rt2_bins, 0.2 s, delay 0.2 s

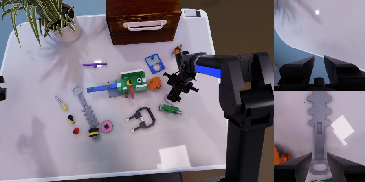R 420 -265 41, 0 1 -100, -64 -77 -1, 32. L 506 497 177, 50 24 -83, -87 17 -47, 22. Camera 206 -40 759, 30 -3 -95, -16 -99 -2

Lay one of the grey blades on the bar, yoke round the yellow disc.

0 128 129 125 128 128 128 136 128 128 128 128 128 128 192
